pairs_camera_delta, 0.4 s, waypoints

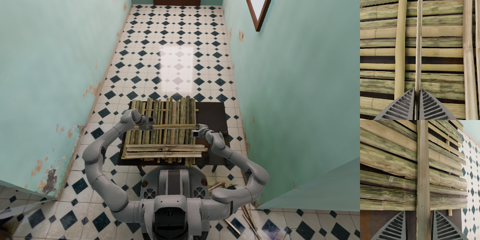R 134 69 1483, -24 -12 96, -2 -99 -13, 41. L -225 64 1477, 24 30 93, 2 95 -31, 6. Camera 1408, 0 -55 -83

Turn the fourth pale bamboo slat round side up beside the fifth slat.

R: position x=-1 y=-16 z=-5 rotation rx=-17.0 ry=-0.4 rz=-0.2 grip=-2 | L: position x=+0 y=+0 z=+0 grip=-6
